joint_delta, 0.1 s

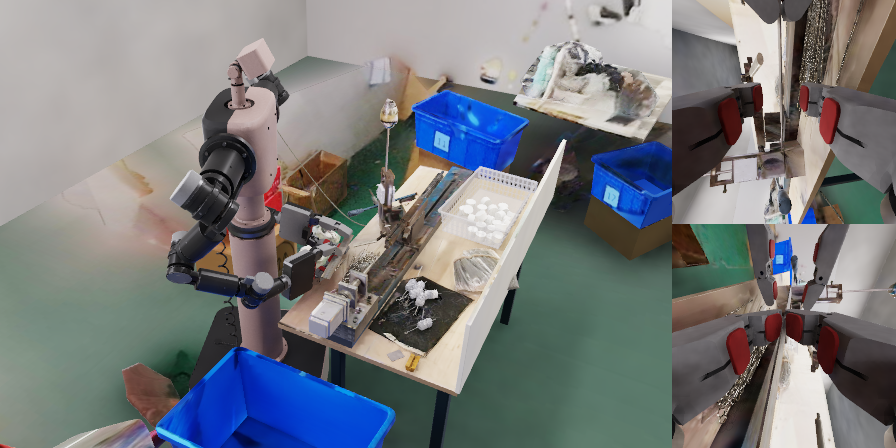R joints -130 105 -110 99 82 -39 -29, 296 31 82, 56 81 -15, 11 10 99, 7. L joints -35 -105 139 -78 -16 -52 144, 321 106 80, 95 -27 -14, -13 6 -99, 61. Camera 457 -1623 1346, -8 82 -56, 99 10 0

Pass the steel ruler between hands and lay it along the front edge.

R500500500500500500500499 L503505500497501498498501
